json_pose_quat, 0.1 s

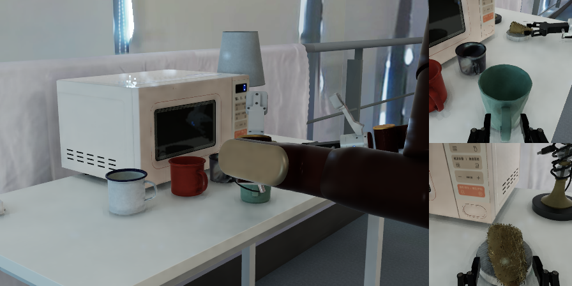R 581 -294 37, 94 30 -18, 30 -95 -2, 72. L 434 121 80, 52 -78 -35, -83 -56 0, 41. Camera -225 1095 407, 61 -76 -21, -78 -62 0
{"right": {"position": [0.581, -0.294, 0.037], "rotation": [0.105, -0.759, -0.113, -0.633], "gripper": 0.072}, "left": {"position": [0.434, 0.121, 0.080], "rotation": [0.268, 0.723, -0.387, 0.505], "gripper": 0.041}}

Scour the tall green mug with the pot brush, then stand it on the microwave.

{"right": {"position": [0.582, -0.294, 0.037], "rotation": [0.104, -0.759, -0.113, -0.633], "gripper": 0.031}, "left": {"position": [0.435, 0.120, 0.080], "rotation": [0.267, 0.723, -0.383, 0.509], "gripper": 0.000}}
